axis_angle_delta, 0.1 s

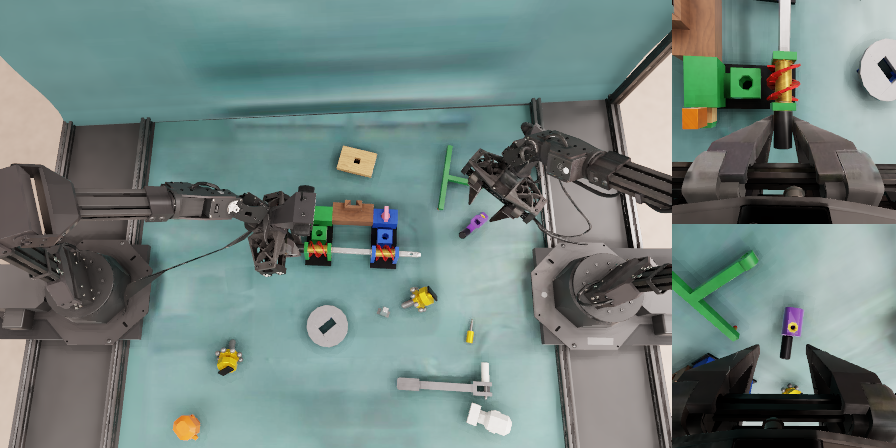R 160 -274 70, -19 21 -96, -65 -76 -4, 45. L 80 84 54, -16 -48 -86, -99 3 17, 15. Camera -159 -6 1039, 28 2 -96, 1 -100 -1

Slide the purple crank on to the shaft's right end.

right position: -0.3 -1.2 -1.1; rotation: -0.13 0.35 -0.93 8.5; gripper: 4.5
left position: 0.0 0.0 0.0; rotation: -0.79 0.03 0.61 0.1; gripper: 0.0
